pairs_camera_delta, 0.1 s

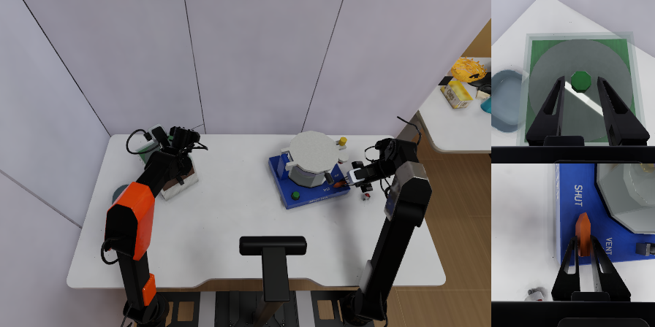R 347 69 999, -61 36 70, -26 -93 25, 14. L -269 -38 917, -49 -21 85, 80 -50 33, 35. Camera 943, 2 -53 -85

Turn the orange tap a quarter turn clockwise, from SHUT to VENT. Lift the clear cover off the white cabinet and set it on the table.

R: position x=+0 y=+0 z=+1 rotation rx=+0.1 ry=-0.3 rz=+0.3 grip=-11 | L: grip=-1
